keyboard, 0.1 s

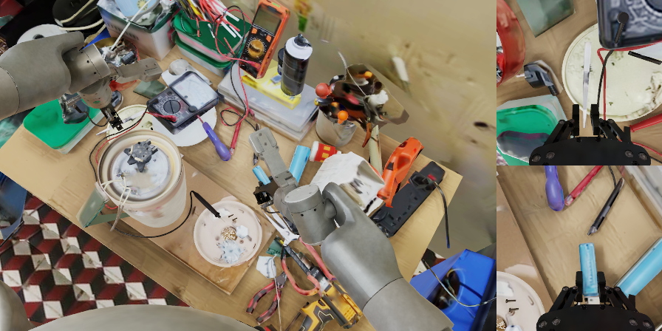R 42 889 362, -23 80 55, 89 -5 45, 18. L -312 883 525, -8 98 20, 56 21 -80, 14. Camera 937, 0 91 42, 100 0 0

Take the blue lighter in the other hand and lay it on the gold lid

R> a1 r8 s1 i1 q1 x14 L> d5 r12 s3 e2 l1 z18
